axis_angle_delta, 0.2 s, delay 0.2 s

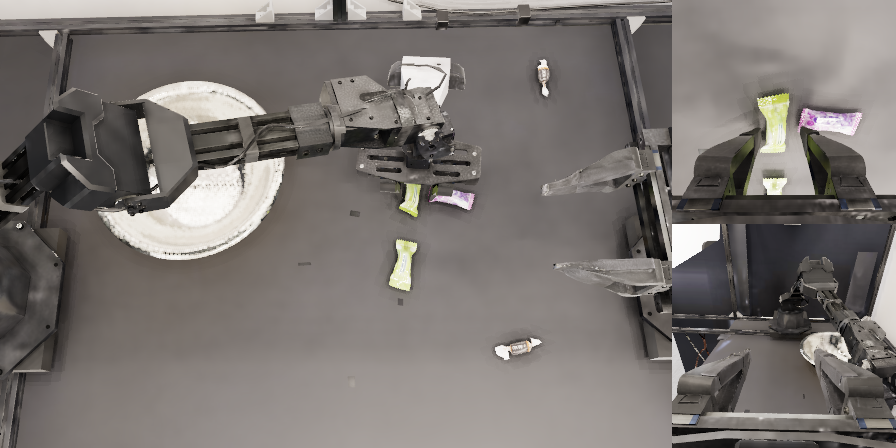R -8 -179 312, -2 100 1, 100 2 2, 60. L 141 -95 23, 0 -7 -100, -14 -99 7, 37. Camera -167 4 787, 33 1 -95, -2 -100 -2

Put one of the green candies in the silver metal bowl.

right position: 0.0 0.0 0.0; rotation: 0.78 -0.59 0.22 0.1
left position: 0.0 0.4 -1.1; rotation: 0.99 0.14 -0.02 1.3; gripper: 2.7
